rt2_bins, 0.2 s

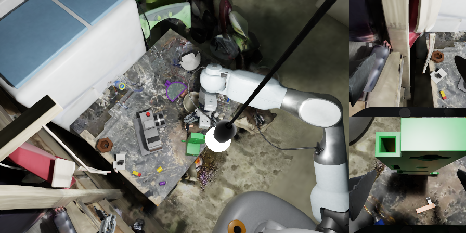R 526 -250 135, -16 49 -86, 89 45 8, 92. L 659 217 439, 82 -11 -56, -15 -99 -1, 92. Camera 483 17 1099, 17 -28 -94, -85 -53 0

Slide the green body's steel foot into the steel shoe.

0 129 128 128 128 127 128 0 128 128 128 128 128 128 0
